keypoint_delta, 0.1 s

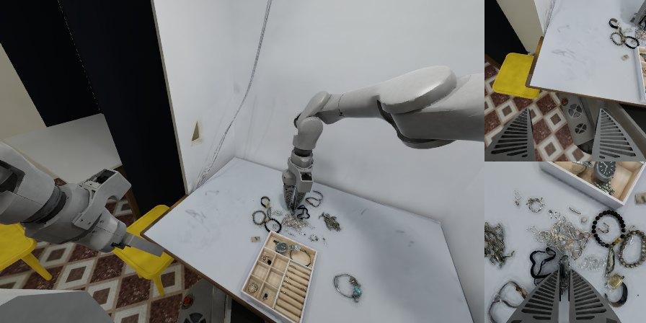R 203 553 555, 0 100 0, -100 0 1, 15. L -248 432 301, 15 91 38, 93 0 -36, 119. Base. Camera 577, 1 53 85, 100 -2 0

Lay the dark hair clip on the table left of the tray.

R499489500495500500506500500 L500500500500500500500500500 B500500500
